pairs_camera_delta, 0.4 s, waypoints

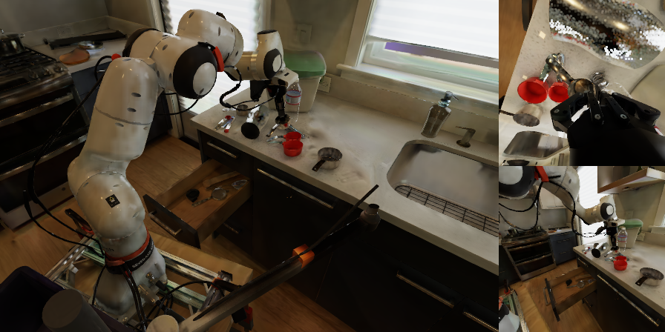R 136 -202 1141, 22 72 65, -1 -67 74, 7. Camera 651, 0 -76 -65

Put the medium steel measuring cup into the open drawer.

position x=-72 y=-38 z=-81 rotation rx=-1.4 ry=-4.5 rz=+0.9 grip=-6
